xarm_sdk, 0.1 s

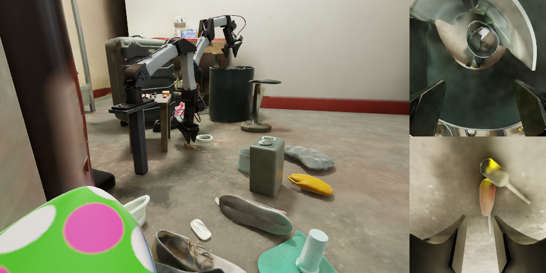R 106 40 53, -16 3 -99, 43 90 -4, 34. L 162 754 501, 26 40 -88, 84 -54 1, 86. Camera 545 -1024 490, -30 89 -34, 95 32 0
right.set_servo_cartesian([105.6, 39.8, 53.2, -177.4, -8.8, 154.2])
right.set_gripper_position(335)
left.set_servo_cartesian([161.8, 753.9, 501.1, 179.4, -28.7, 57.8])
left.set_gripper_position(841)

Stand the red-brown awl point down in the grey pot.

right.set_servo_cartesian([108.2, 48.6, 35.0, -179.5, -8.9, 153.2])
right.set_gripper_position(338)
left.set_servo_cartesian([162.0, 754.0, 501.0, 179.3, -28.8, 57.9])
left.set_gripper_position(850)
